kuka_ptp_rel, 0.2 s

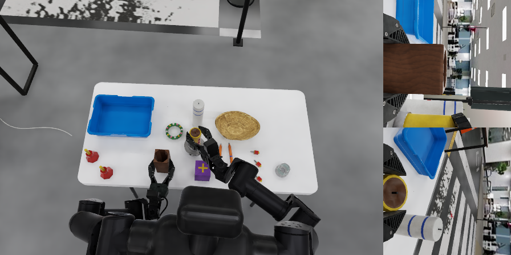R joints -21 -32 53 -116 -40 25 -26, 496 57 190, 78 53 -34, 57 -82 2, 57. L joints 163 135 92 -81 18 -52 75, 377 195 93, 100 2 1, 2 -100 1, 65. Camera -26 35 1298, 44 3 -90, 9 -100 1

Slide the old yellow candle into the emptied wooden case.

R: PTP_REL {A1 -0.50, A2 -0.20, A3 -0.59, A4 -1.73, A5 -1.24, A6 1.82, A7 -0.88}
R: GRIP(43.2)
L: GRIP(51.3)
